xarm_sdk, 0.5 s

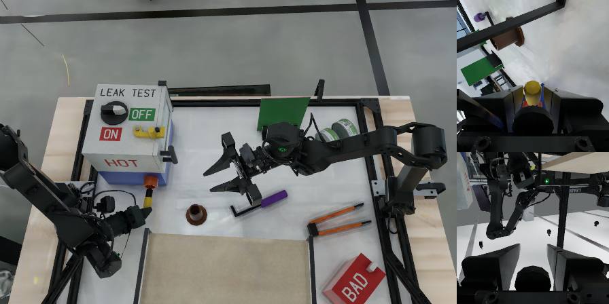R -8 51 266, -39 92 0, -92 -39 1, 36. L -22 244 65, 54 -65 -53, 3 64 -77, 24. Camera -304 9 1034, 43 0 -90, -1 -100 -1
right.set_servo_cartesian([-7.8, 51.2, 266.4, 65.5, 89.4, 178.4])
right.set_gripper_position(381)
left.set_servo_cartesian([-22.1, 243.6, 64.9, -124.6, 21.4, -154.4])
left.set_gripper_position(251)

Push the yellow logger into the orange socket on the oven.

right.set_servo_cartesian([-7.8, 51.2, 266.4, 57.1, 89.4, 170.0])
right.set_gripper_position(382)
left.set_servo_cartesian([-16.1, 243.7, 65.4, -125.8, 21.9, -154.9])
left.set_gripper_position(0)
